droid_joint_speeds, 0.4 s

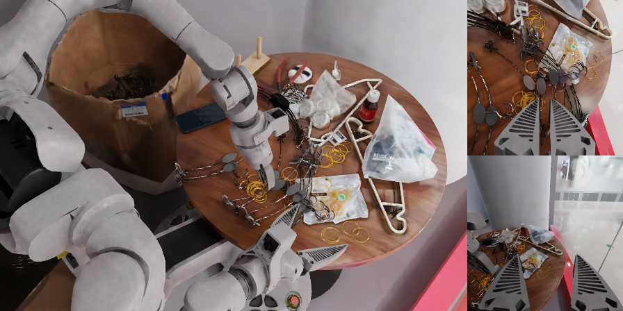R joints -163 -33 19 -164 34 -15 -28, 369 -265 212, 93 -1 -36, 0 -100 2, 119. L joints -15 27 118 -109 -162 15 50, 441 -50 77, 14 -22 -97, -21 -96 19, 21. Camera -78 -486 1104, 40 44 -80, 73 -68 0

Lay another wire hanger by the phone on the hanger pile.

[0.00, 0.00, 0.00, 0.00, 0.00, 0.00, 0.00, 0.01, -0.12, 0.25, 0.13, -0.27, 0.15, 0.08, 0.01, 0.82]
